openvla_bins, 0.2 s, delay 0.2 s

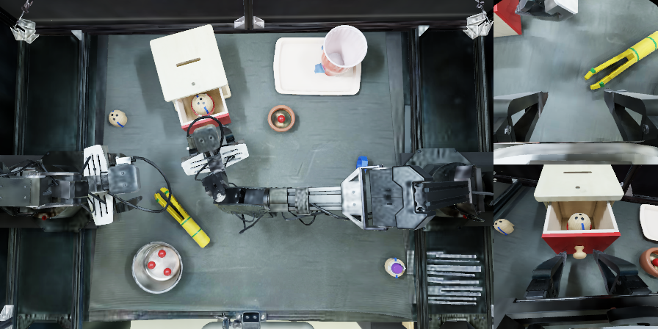R -92 -83 810, -23 -74 64, 96 -29 1, 54. L -244 39 717, 43 -1 90, 18 98 -7, 62. Camera 849, -1 -8 -100

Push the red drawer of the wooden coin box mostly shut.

124 117 129 128 128 128 221 128 128 128 128 128 128 255
